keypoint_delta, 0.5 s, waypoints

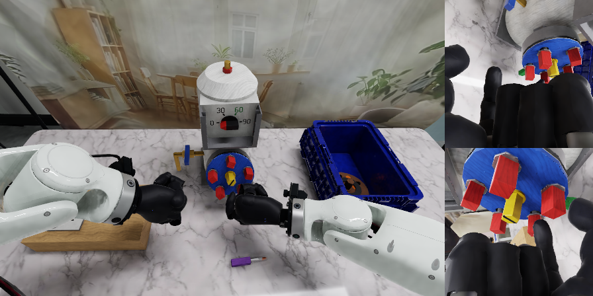R 52 509 299, -17 71 69, 96 27 -4, 29, tips -17 -138 197, -6 -169 191, -30 -138 95, -13 -136 83, 2 -128 80. L -133 445 272, -28 66 69, 93 36 3, 28, tips -34 149 186, -23 175 182, -29 139 86, -18 136 76, 1 130 70. Camera 624, 0 73 68, 100 0 0

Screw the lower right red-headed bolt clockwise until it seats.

R498505512515505500490496502t505494497i503507496l500500500 L500500500504502500496498500t500500500i500500500l500500500
